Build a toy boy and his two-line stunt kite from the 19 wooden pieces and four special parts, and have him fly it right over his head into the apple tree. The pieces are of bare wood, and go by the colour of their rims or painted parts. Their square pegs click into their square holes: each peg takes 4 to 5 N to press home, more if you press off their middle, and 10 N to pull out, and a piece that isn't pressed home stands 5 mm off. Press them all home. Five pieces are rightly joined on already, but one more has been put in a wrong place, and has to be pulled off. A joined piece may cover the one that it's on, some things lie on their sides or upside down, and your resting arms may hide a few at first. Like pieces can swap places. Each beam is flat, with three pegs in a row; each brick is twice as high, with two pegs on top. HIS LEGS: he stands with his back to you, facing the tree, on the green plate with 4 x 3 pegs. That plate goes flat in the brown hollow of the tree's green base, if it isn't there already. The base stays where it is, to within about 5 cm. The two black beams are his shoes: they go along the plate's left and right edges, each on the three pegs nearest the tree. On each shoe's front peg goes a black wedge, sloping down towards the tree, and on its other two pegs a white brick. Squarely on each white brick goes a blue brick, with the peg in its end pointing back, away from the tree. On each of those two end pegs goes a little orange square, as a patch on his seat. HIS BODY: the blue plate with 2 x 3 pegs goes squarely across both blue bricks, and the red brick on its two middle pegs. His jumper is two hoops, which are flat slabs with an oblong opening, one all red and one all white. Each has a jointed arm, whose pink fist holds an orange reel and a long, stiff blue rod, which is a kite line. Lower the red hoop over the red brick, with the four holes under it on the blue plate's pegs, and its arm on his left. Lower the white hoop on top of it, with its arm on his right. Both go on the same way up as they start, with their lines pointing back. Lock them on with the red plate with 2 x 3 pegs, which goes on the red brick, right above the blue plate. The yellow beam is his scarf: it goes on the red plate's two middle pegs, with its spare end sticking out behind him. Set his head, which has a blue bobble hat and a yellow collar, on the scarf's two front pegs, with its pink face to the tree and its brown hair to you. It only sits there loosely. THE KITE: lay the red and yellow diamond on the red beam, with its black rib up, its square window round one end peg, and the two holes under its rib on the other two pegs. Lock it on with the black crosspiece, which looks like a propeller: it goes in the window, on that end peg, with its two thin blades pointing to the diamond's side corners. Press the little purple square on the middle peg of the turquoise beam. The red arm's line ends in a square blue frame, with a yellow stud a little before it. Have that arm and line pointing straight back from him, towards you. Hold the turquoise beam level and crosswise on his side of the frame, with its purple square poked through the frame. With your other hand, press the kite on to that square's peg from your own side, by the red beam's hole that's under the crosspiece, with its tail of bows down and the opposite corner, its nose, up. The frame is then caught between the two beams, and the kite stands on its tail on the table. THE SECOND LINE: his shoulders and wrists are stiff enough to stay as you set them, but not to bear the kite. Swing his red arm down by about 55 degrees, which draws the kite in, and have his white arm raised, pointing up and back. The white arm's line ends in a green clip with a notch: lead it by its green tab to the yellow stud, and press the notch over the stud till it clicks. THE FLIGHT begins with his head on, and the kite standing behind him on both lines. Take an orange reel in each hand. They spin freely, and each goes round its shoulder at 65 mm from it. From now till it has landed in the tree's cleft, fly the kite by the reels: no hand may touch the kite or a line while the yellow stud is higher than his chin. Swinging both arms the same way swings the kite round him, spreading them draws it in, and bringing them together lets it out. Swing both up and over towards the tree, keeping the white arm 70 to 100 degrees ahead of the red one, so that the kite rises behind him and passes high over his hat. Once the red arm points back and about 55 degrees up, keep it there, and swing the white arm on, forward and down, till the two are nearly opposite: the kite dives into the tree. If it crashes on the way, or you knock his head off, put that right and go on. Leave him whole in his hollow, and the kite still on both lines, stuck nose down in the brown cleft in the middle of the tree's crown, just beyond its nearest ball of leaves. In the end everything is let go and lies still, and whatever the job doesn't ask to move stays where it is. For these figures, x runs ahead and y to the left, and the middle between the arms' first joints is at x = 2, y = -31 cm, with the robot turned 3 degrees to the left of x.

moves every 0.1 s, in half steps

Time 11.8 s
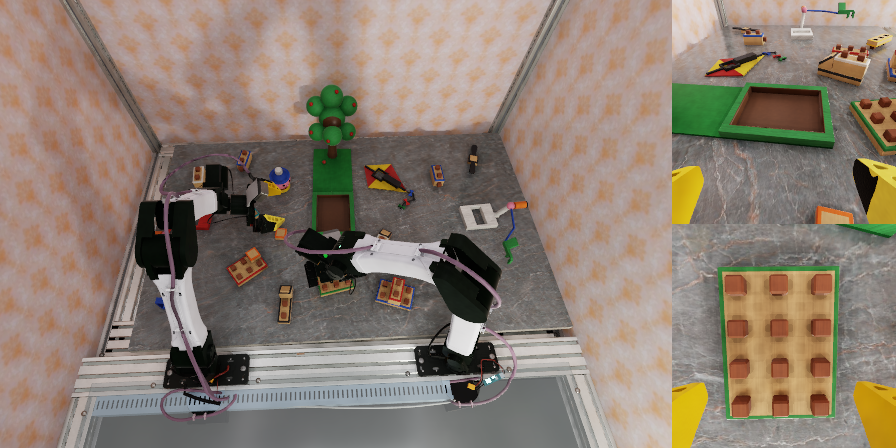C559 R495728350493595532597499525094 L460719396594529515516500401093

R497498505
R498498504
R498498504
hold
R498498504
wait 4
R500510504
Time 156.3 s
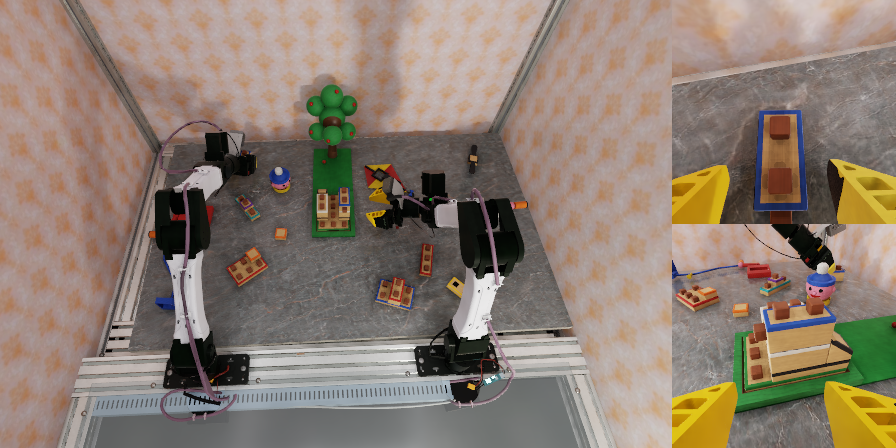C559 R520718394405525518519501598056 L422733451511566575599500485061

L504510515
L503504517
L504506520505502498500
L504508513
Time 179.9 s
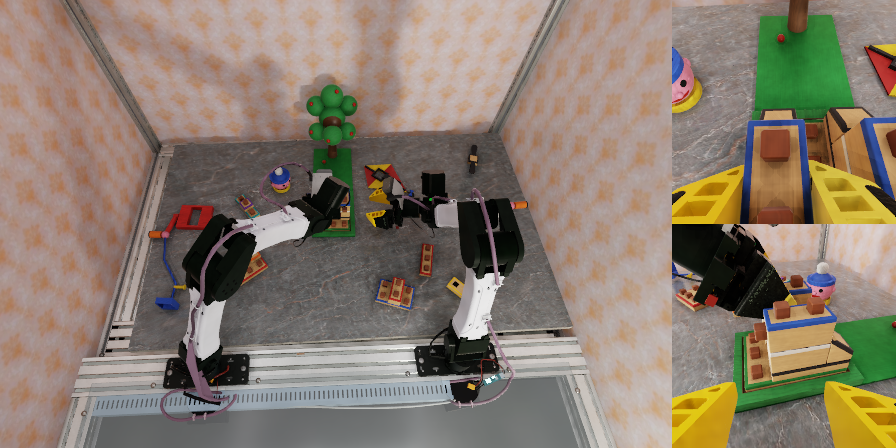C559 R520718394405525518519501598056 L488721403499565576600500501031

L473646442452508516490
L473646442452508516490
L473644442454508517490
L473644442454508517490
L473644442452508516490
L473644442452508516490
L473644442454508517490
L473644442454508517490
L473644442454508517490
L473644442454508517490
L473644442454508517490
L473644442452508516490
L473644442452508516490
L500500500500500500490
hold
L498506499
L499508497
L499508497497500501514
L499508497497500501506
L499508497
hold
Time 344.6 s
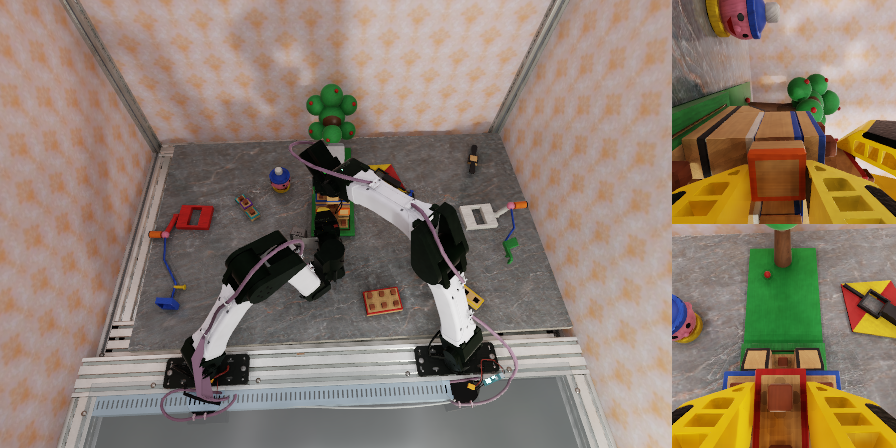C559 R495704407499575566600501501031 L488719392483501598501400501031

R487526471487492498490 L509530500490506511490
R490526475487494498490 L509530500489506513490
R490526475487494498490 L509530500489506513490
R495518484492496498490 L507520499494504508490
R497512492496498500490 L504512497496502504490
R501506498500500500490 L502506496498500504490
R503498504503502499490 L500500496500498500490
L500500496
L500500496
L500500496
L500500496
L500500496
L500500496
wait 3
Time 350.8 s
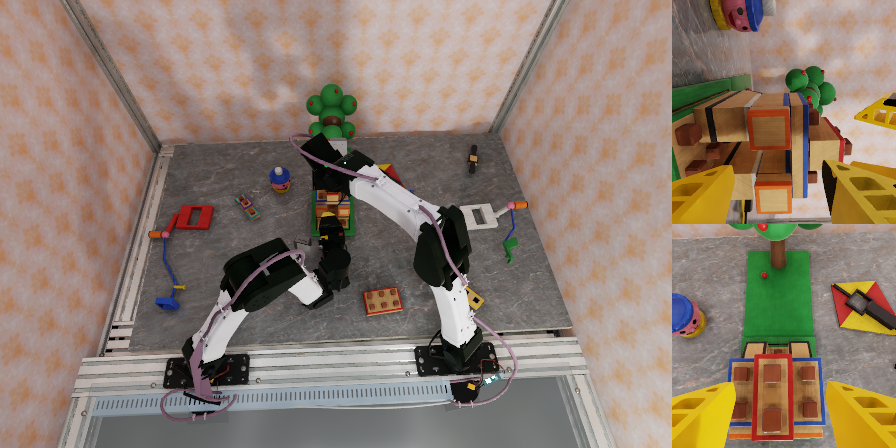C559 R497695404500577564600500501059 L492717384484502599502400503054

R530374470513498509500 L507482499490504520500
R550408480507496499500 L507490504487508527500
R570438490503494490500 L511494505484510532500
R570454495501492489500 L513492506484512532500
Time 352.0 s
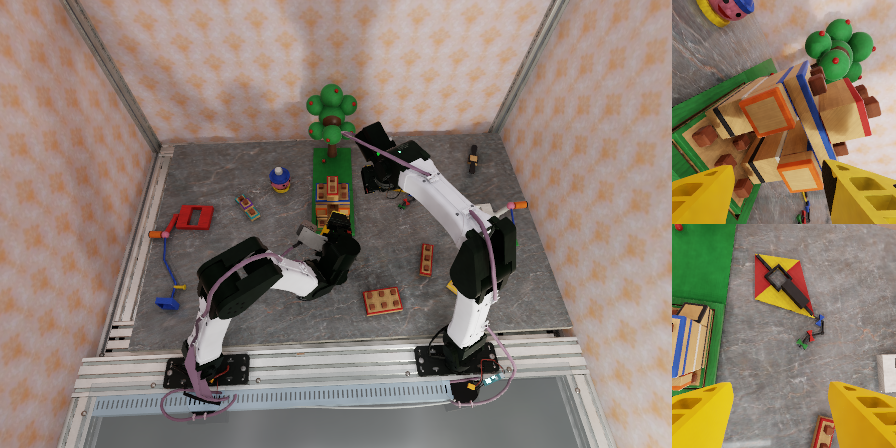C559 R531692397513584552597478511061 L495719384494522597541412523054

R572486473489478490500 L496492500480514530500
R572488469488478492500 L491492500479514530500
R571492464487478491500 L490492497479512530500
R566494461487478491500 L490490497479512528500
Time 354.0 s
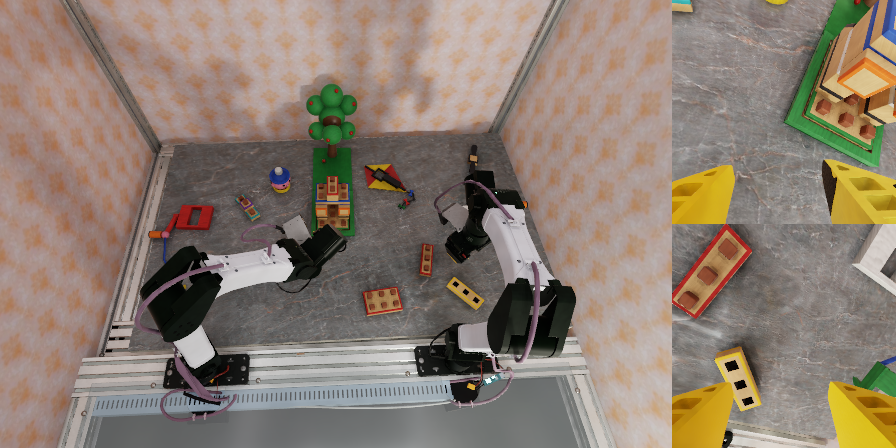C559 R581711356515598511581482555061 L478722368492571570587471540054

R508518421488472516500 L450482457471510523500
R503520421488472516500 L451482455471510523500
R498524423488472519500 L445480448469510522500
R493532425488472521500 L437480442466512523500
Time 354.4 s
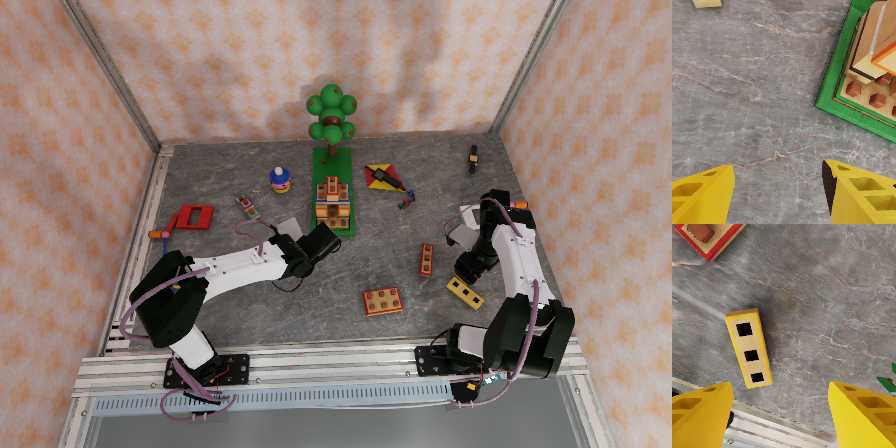C559 R585716344509600503577491563061 L472721362488579560590484540054

R488528438490476520500 L442480446471510522500
R485532459494480517500 L437476442469510522500
R481536479497484514500 L435476434465510525500
R485532490501488512500 L440476441469508522500
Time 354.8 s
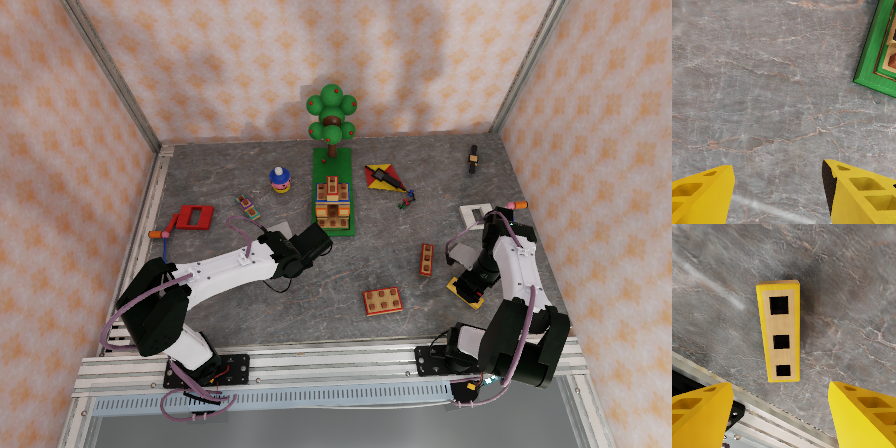C559 R584723335504600495573501569061 L465719354483586548593498537054

R488514505508492511500 L436472437467508522500
R492500516512494508500 L431470432465508521500
R491494518512496508500 L434472436466508519500
R491494513510496507500 L428460451466512514500
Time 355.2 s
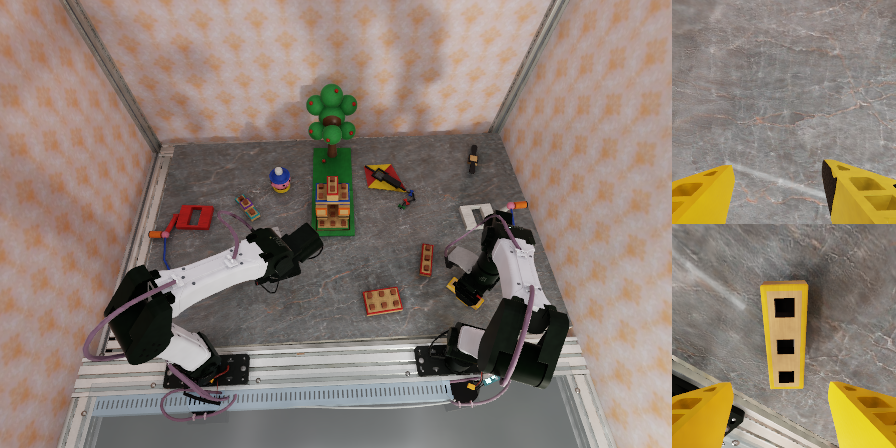C559 R584725335503600495572501570061 L457716346478591536594509534054

R491494513510496507500 L421452465464514509500
R492494512508496506500 L419442493471518499500
R490494511508496506500 L424438509479524492500
R490494511508496506500 L436444517484528488500
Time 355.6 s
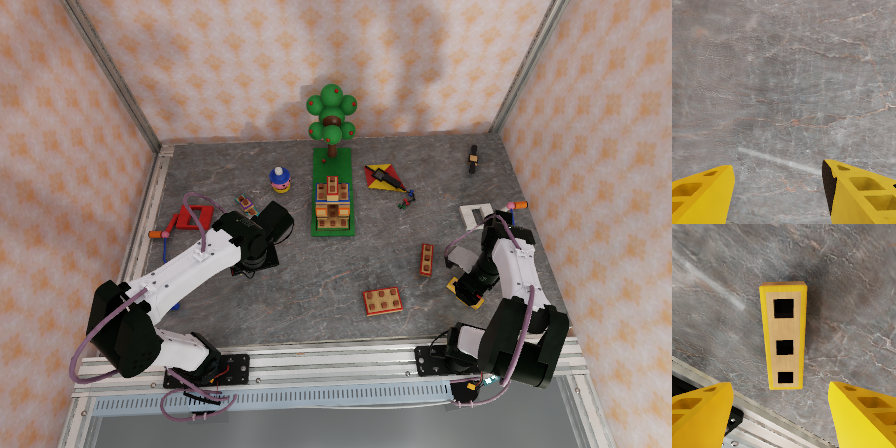C559 R584725335503600495571501570061 L447709347480594528594510532054

R490494511507496508500 L444444519490532488500
R490494511508496506500 L445444520496536489500
R490494511508496506500 L445442520502536487500
R490494511508496506500 L442440518507538490500
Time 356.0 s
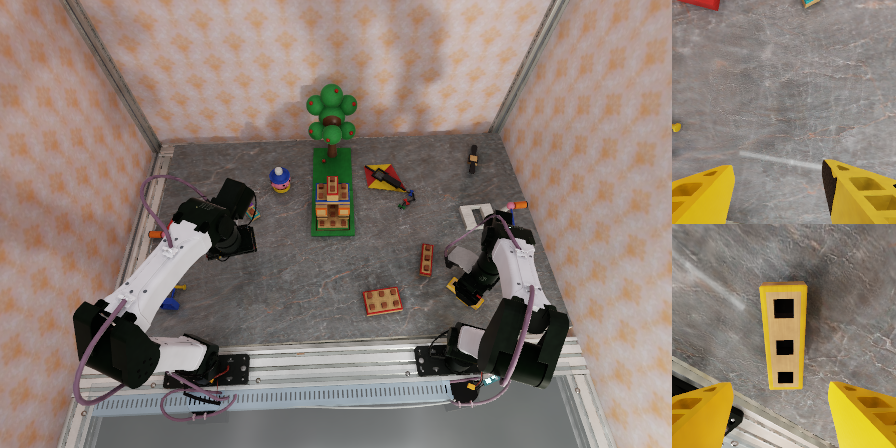C559 R584725335503600495571501570061 L434701354490595529597503522054

R490494511507496508500 L444442514508538493500
R490494511508496506500 L452448512509536496500
R493494510508498506500 L472462506506530496500
R493494510508498506500 L479466501508528497500
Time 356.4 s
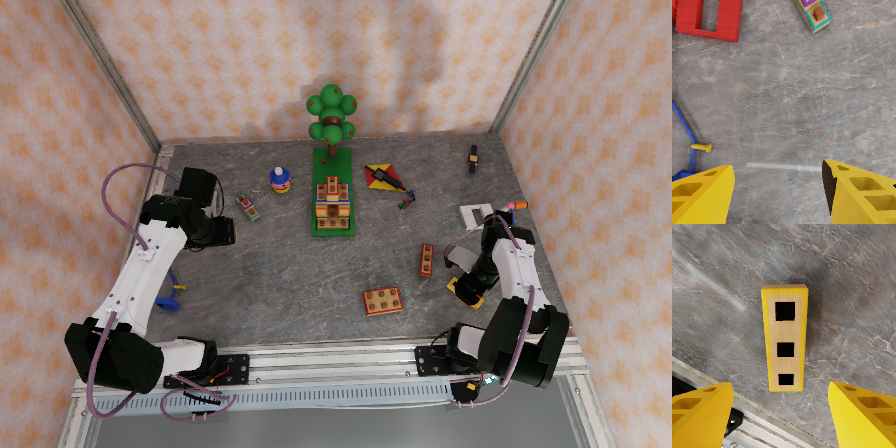C559 R584725335502600496571501571061 L425695357495594533599501514054

R493494510506498505500 L483468498510524498500
R494494508506498505500 L478464500512520499500
R494494508506498505500 L479464501512518499500
R494494508506498505500 L485466504510516498500
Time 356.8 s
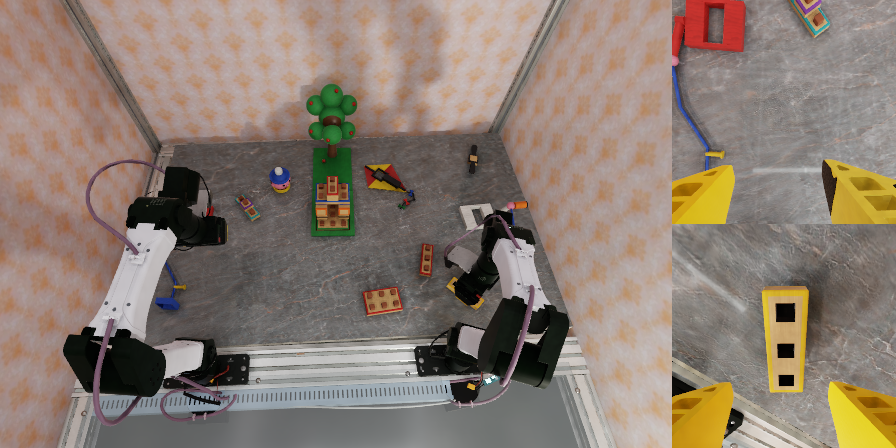C559 R583725335502600496571502571061 L421692357497593536600501506054

R496494509507498504500 L489470504510514498500
R496494509507498504500 L492472503509514500500
R496494509507500504500 L491472500509512500500
R496494507507500504500 L490470502510512498500
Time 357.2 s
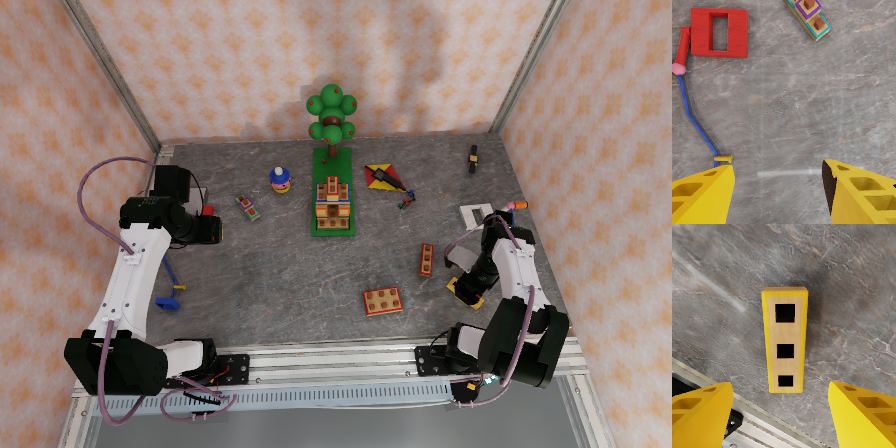C559 R583725335502600496571501571061 L419691357498593538600501502054

R495494506506498505500 L493470501510510498500
R495494506506498505500 L498474499510508498500
R495494506506498505500 L503478499508508497500
R495494506507500504500 L503480499506506496500
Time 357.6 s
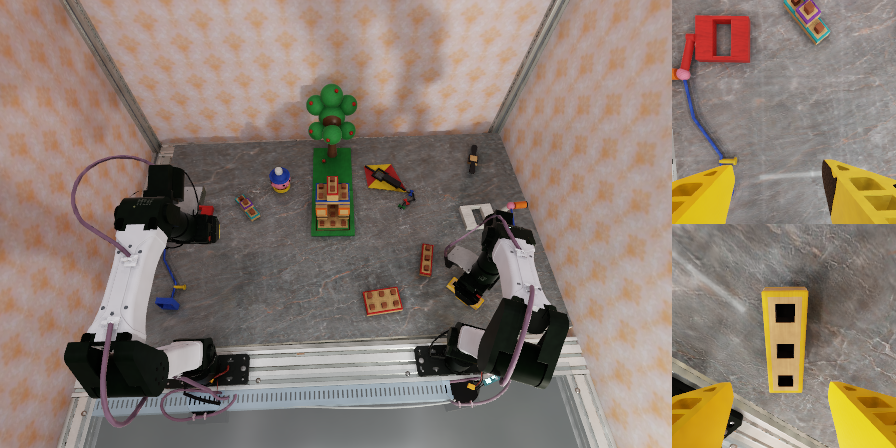C559 R583725335501600496570502571061 L418690357499592539600501500054

R495494506507500504500 L503482499505504498500
R495494506505500503500 L504482500505504498500
R496496507 L504482500505504498500
R497496505 L504482500505504498500
R497496505 L504482500505504498500
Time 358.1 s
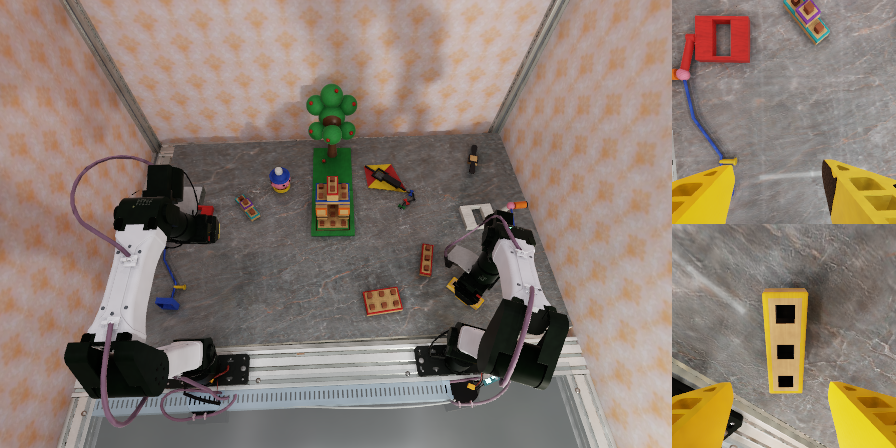C559 R583725335501600497570501571061 L417690357499592539600501500054

R497496505 L504482500505504498500
R497496505 L504484497505504498500
R496496507 L502490496
R497496505 L502496496
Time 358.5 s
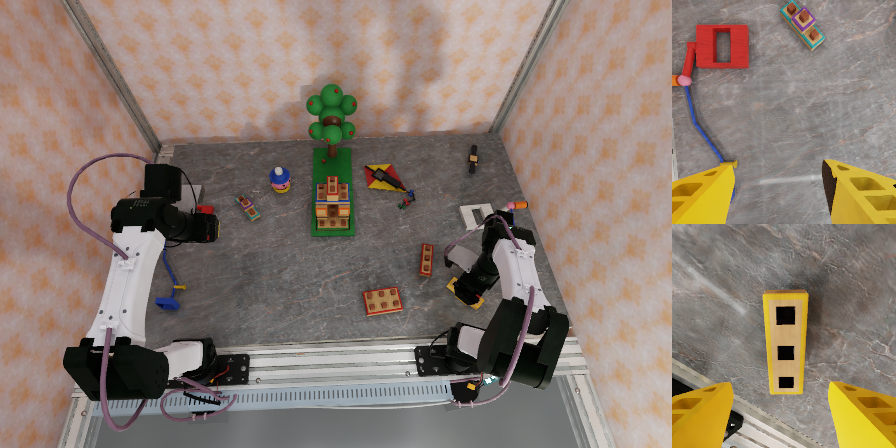C559 R583725335500600497571502571061 L418688358500591542600500498054

R497496505
R498496504
R500496504
R500496504
R500510504
R499524506
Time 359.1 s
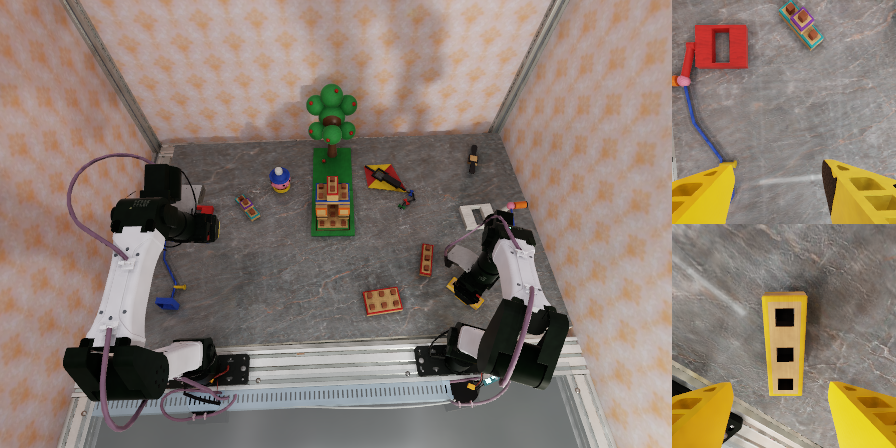C559 R583725336500600498571501571061 L418688358501591542600500498054

R500536504
R499542506
R500542509
R501538512
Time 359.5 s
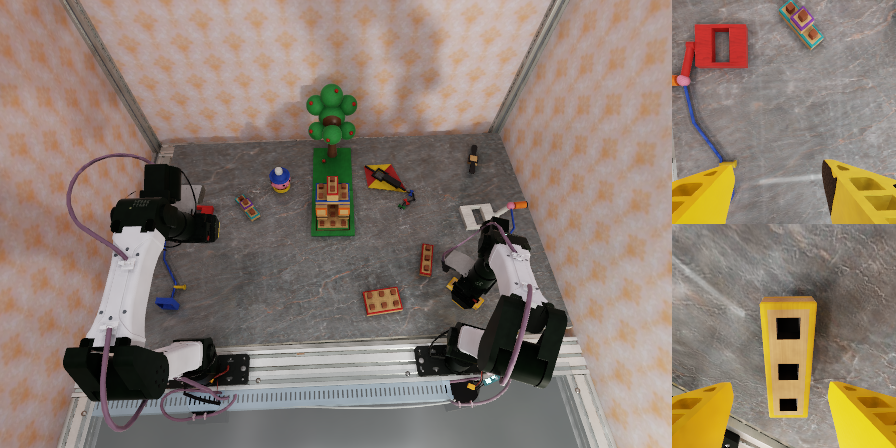C559 R583730335500600498571501571061 L418688357501591541600500498054

R501532512
R501522512
R500520509
R499520506
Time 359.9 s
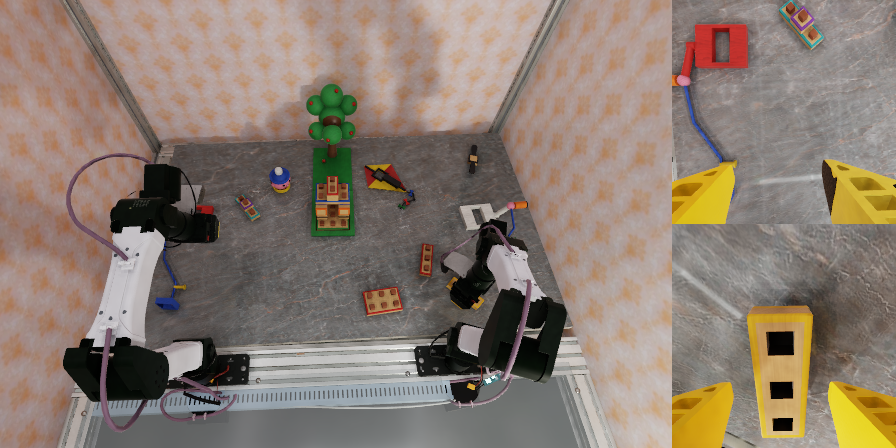C559 R583734336501600499571500571061 L418687357501591542600500498054

R498522504
R499524502
R498522504
R499516502
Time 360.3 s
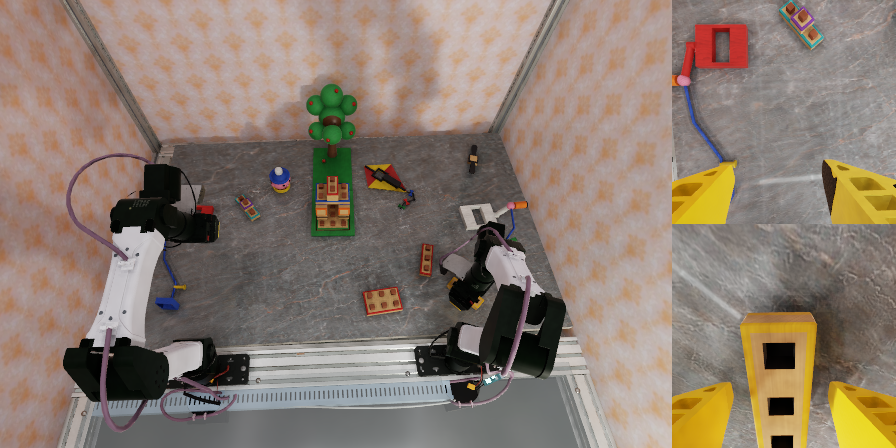C559 R583737336501600499571500571061 L418687357501591542600500498054

R498510504
R497506501
R498506499
R496506498
R496506498
R496506498
R496506498
R496506498
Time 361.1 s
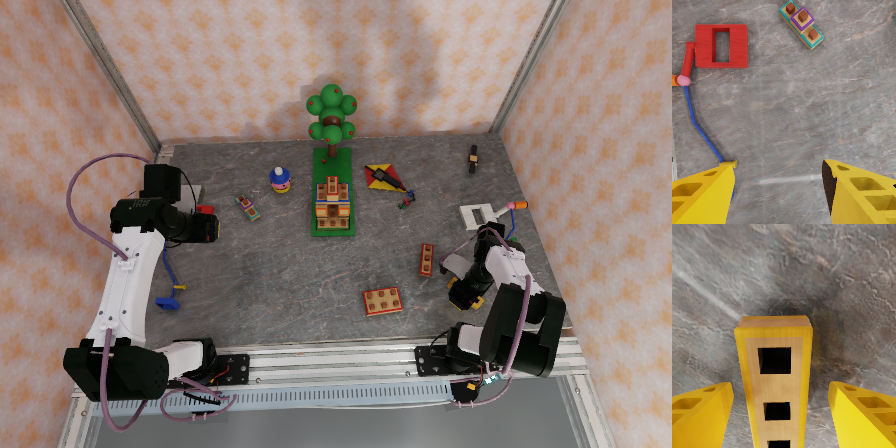C559 R583737337501600500571499571061 L418687357501591542600500498054

R496506498
R498504499
hold
hold
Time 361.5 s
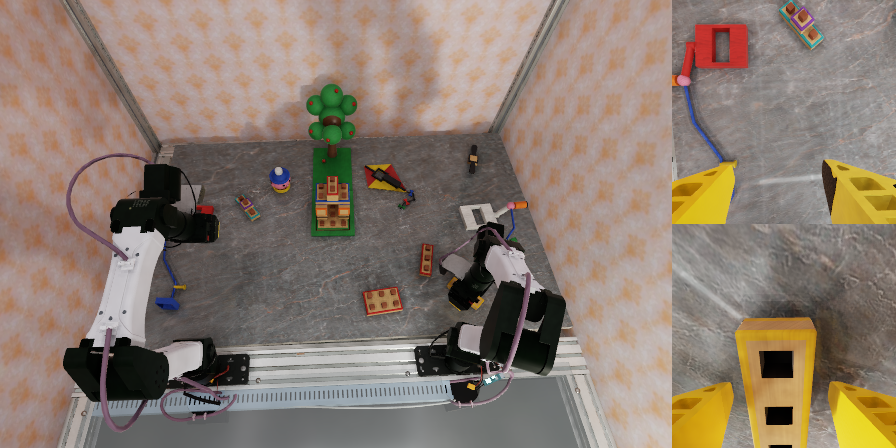C559 R583738337500600499571501571061 L418687357501591542600500498054

R498502499498498499460
R498500499498498499460
R500500500498498499460
R501500498500500500471
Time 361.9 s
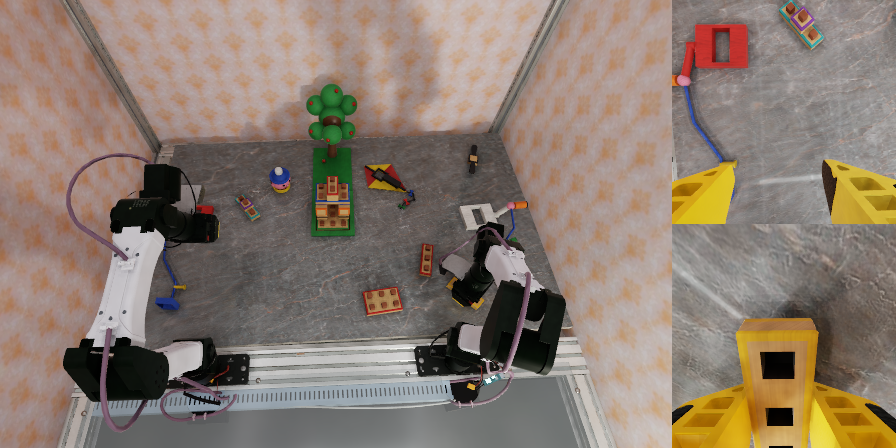C559 R583738337500600499571501571031 L418687357501591542600500498054

R501500498500500500471
R500500500500500500471
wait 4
R498472513508500497490 L527494509500504487538
R499444524515500496490 L554488518499510475538
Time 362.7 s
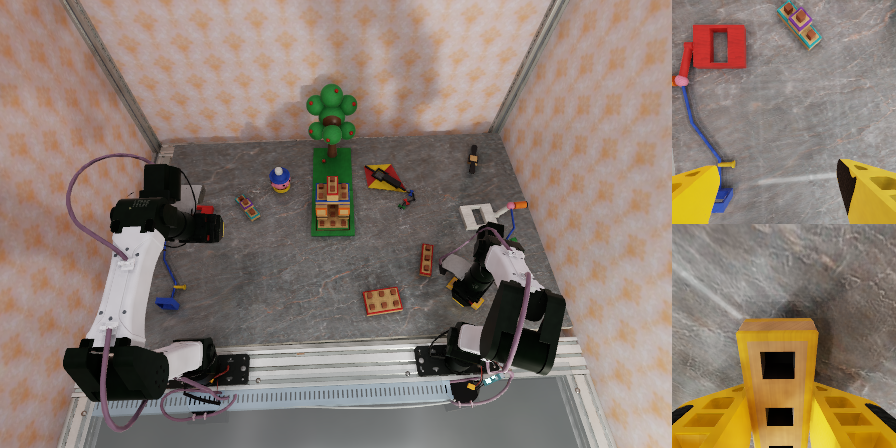C559 R583738337500600499571501571031 L418687357502591542600499498073

R501442525517502497490 L554488518499510475519
R490434547528502498490 L568494520494512468500
R478442558533504501490 L585502518488514461500
R464440572538504504490 L597500517485516454500
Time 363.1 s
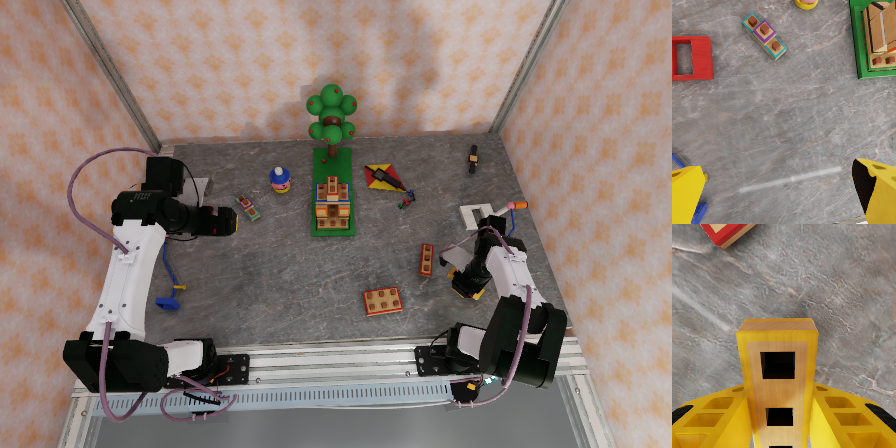C559 R582731342501599511570492571031 L428684360519589541598484490092

R461434583547506505490 L598496513484516452500
R471440577542508505490 L579496508486512462500
R469434581547508508490 L579494503483512462500
R463430587550506512490 L584492502482514460500
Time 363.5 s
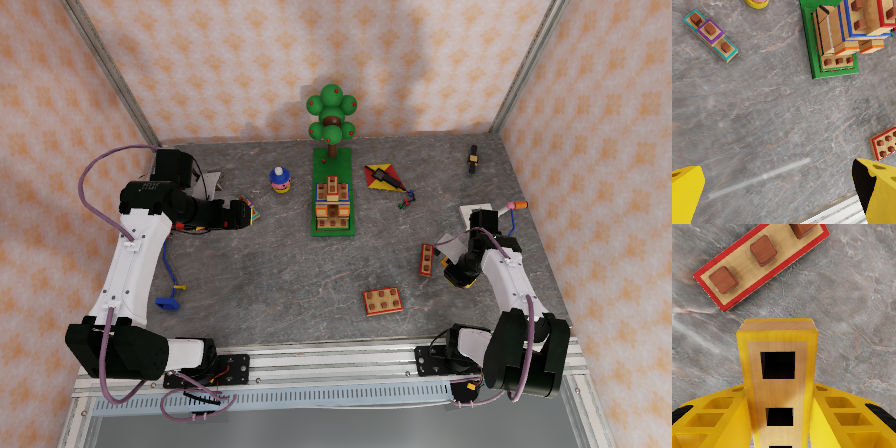C559 R576727350498597525571484568031 L438682362537586536593466485092

R467432580547504510490 L572494503484512465500
R457438586547504514490 L577494498480512463500
R449442593549504518490 L581488498479514461500
R455448582543504517490 L572490498481512466500
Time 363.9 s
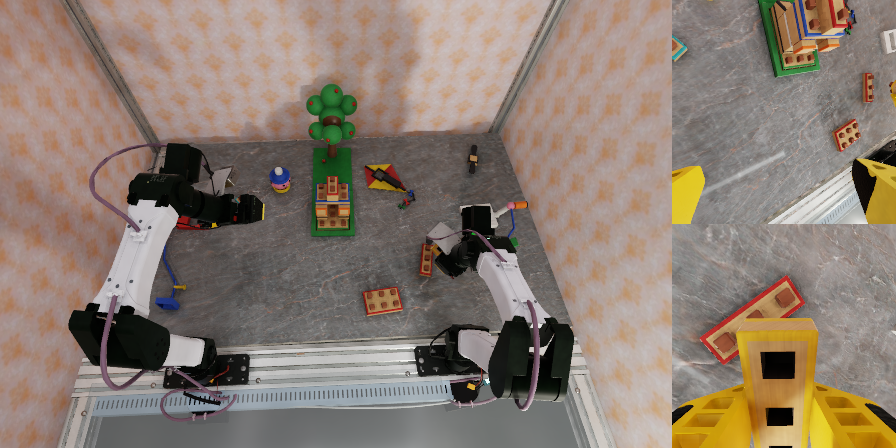C559 R570723358493592540572477566031 L448680362553580529585451481092

R450450582544504520490 L573488496479512465500
R442454581542502523490 L575484493476514463500
R447462570537502521490 L568486494478512467500
R439456568537500525490 L569484492475514465500
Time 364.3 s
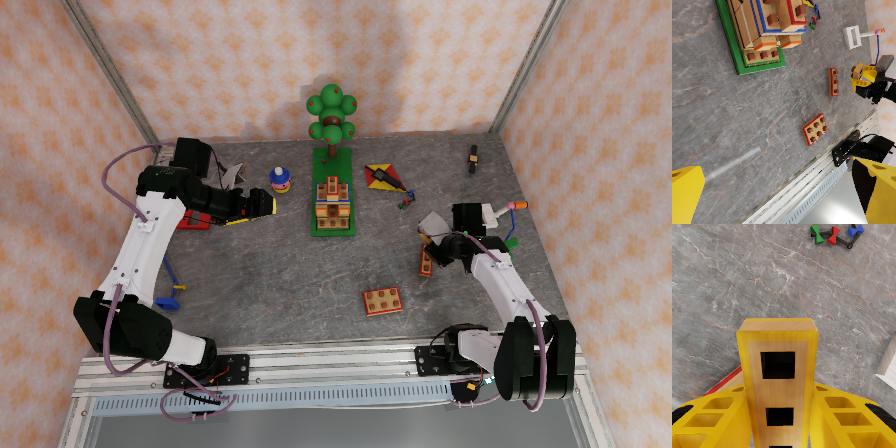C559 R562719366485584552574474563031 L456677362565573521576438479092

R435450568539500529490 L572482486473514464500
R438450561539498526490 L565482490476514468500
R432442560539498530490 L567480486472514466500
R428436560539496533490 L568478485470516465500
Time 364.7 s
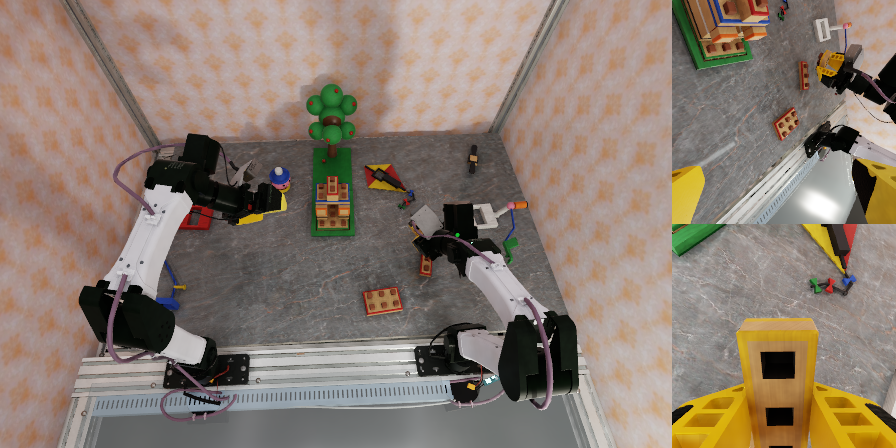C559 R553716372475575561575475561031 L464674361576564512565427480092

R433436554537496529490 L561480486473514469500
R429432548537494534490 L562478484470514467500
R425426543538494537490 L563474482468516466500
R432430538533494532490 L556476486470514470500
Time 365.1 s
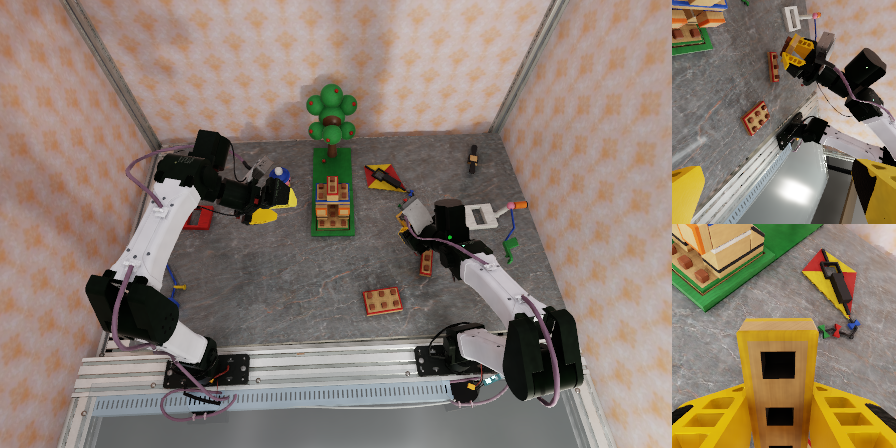C559 R543712376463564568576478562031 L472669359584554502553417482092

R428424533534492535490 L555478483467516468500
R423416529534490539490 L556476481463516466500
R432422524531490536490 L550478485466516470500
R428418518530488538490 L551476483464518469500
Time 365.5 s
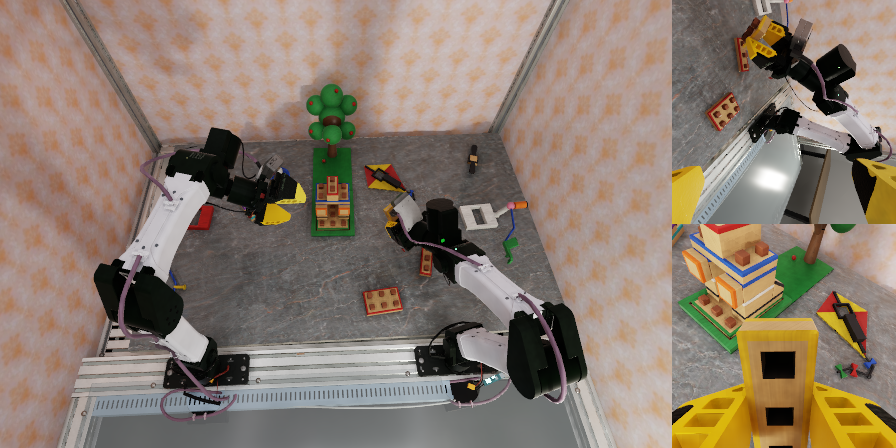C559 R534706378452552570575483564031 L478666358590542491541410488092

R424412514531488540490 L552472481462518468500
R433418509529488537490 L545476482465516471500
R431412504530486539490 L531486487471512481500
R431406499530486544490 L521492493479508488500
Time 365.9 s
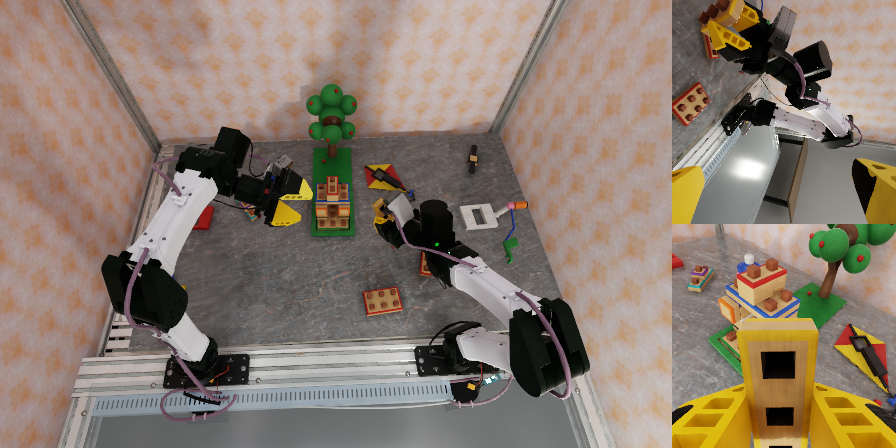C559 R526701377442541570573488567031 L482662356593532483531405493092

R439414497526486538490 L515498496482506491500
R436408488527484540490 L515504496483504494500
R435402483527482545490 L513506497484504496500
R444412483523484538490 L513508497484504496500
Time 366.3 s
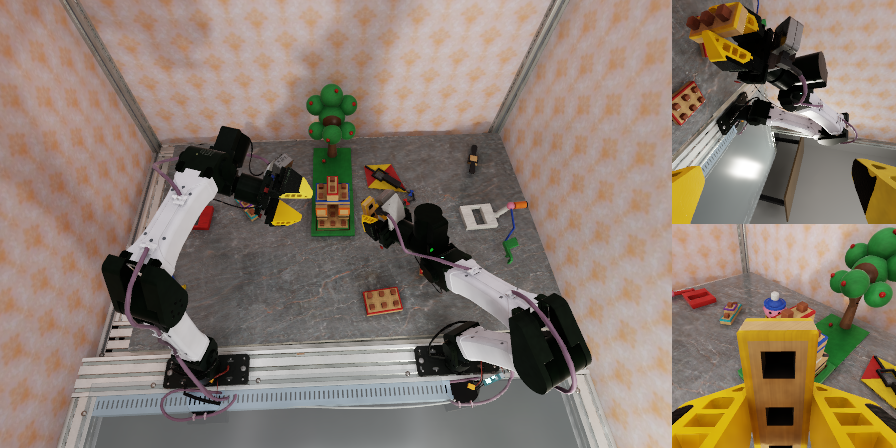C559 R515694374430526566568495573031 L482661356594530483529405495092

R445408475522482540490 L513508497484504496500
R444400468523480543490 L513508497487504496500
R452410471521482539490 L513508497487504496500
R453408463522480542490 L513508497487506496500
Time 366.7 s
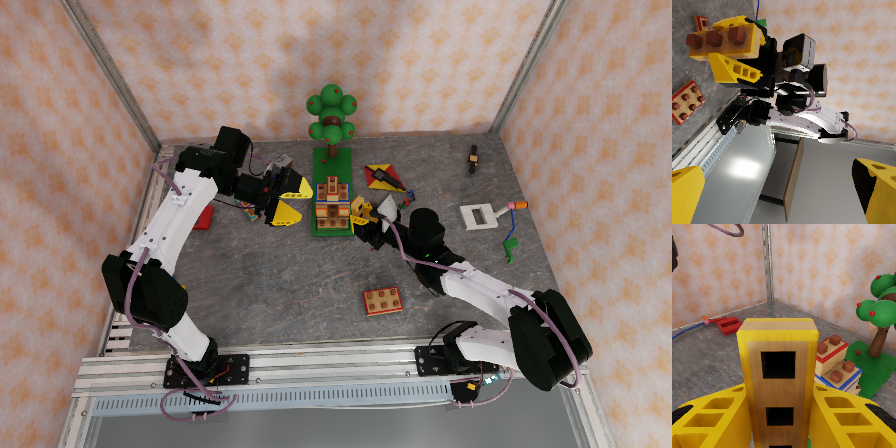C559 R507687370421513560561501579031 L482661356594530483529405495092

R454404457521478544490 L513508496487506496500
R461414461519480538490 L513508497487506496500
R464408455519478538490 L513508497487506496500
R470412456517480538490 L513508497487504496500
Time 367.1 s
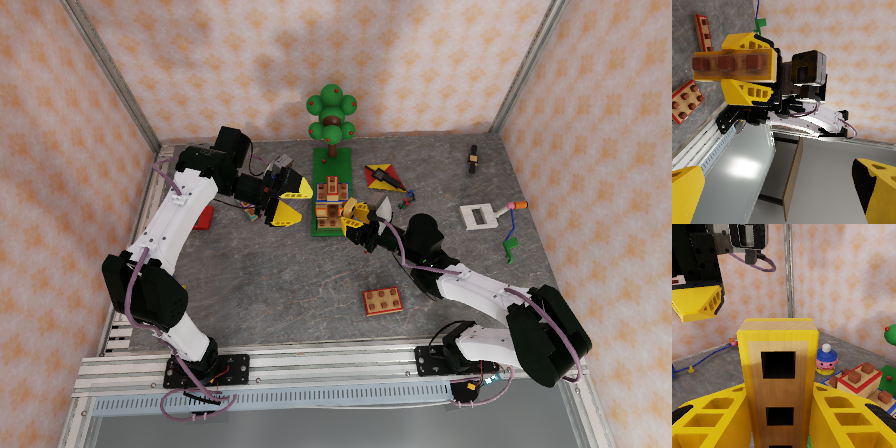C559 R501680364415500552552506585031 L482661356594530482529405496092

R470416452517480538490 L514508498488504496500
R480430463513486531490 L514508498488504496500
R487434469513488529490 L513508497487506496500
R492436471513488527490 L513508497488506496500
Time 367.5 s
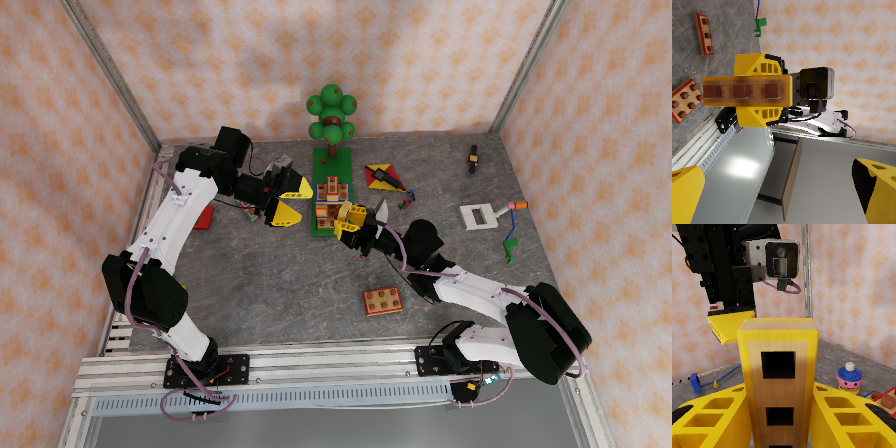C559 R498676359411492546545509589031 L482661356594530482530405497092

R491438469513488524490 L513508497489506495500
R493444470513490524490 L514508498489506495500
R494448472512490521490 L513508500489506495500
R495448475512492521490 L513508500489506495500
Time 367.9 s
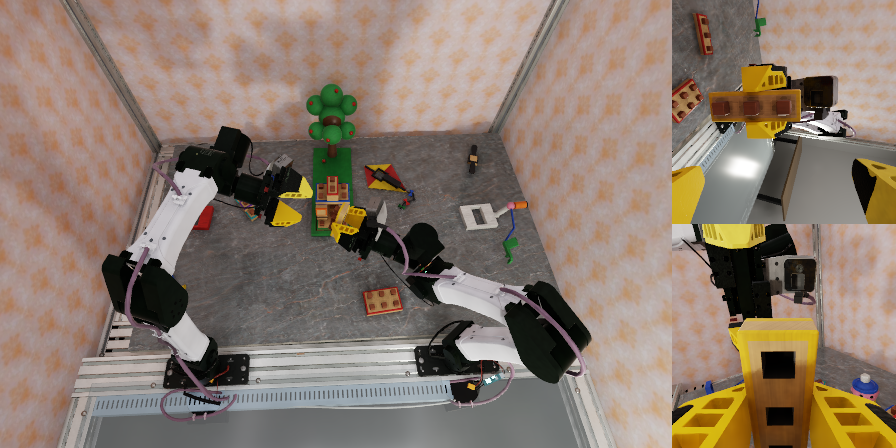C559 R496673356410485540539511591031 L482661356594530482529404497092

R496450476510492521490 L513508500489506495500
R495450475510492521490 L513508500489506495500
R497454479511494519490 L513508500491506496500
R499458484510496516490 L512508499492504498500
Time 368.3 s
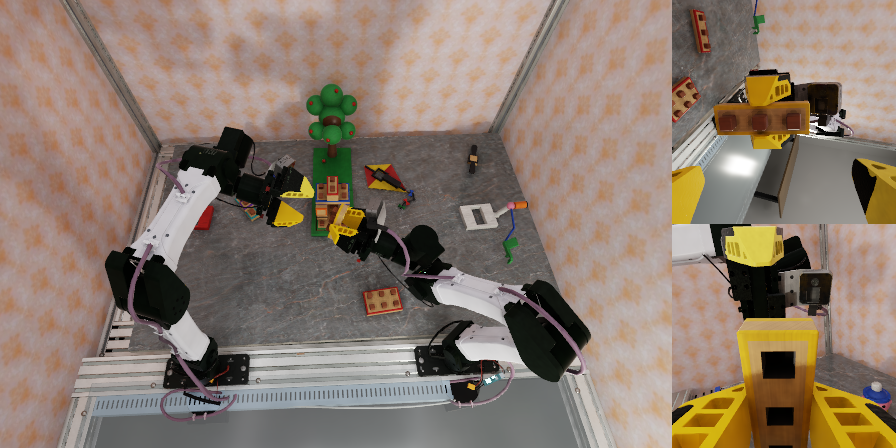C559 R495671354409482537536511593031 L483662356594528480528404499092

R504462488509498513490 L506504496495502497500
R503464490509498513490 L504498496
R503466490509498513490 L504500496
R504466493509500513490 L503500495
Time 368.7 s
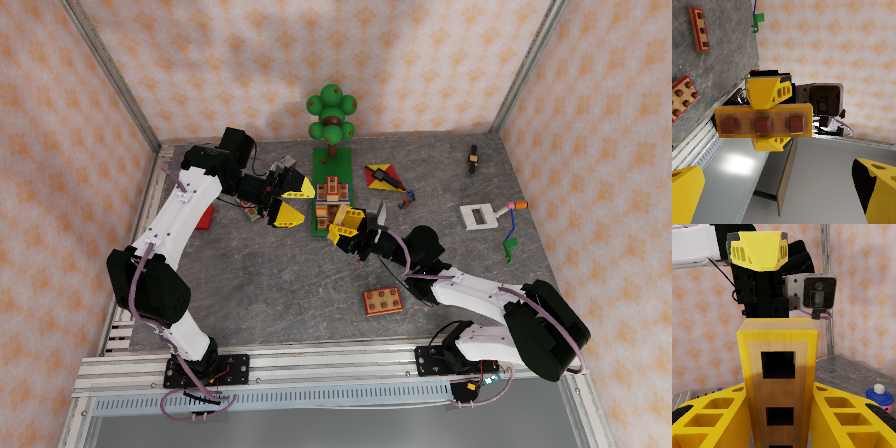C559 R495670353409481536535512593031 L484662356594528480528404499092

R504466493509500513490 L503500495
R504466493507500513490 L503500495
R504466493507500513490 L503500495
R504466493508500511490 L503500495
R504466493510500512490 L503502495
R504466493510500512490 L503500495
R504466493508500511490 L503502495
R504466493508500511490 L503502495
R504466493508500511490 L512508495
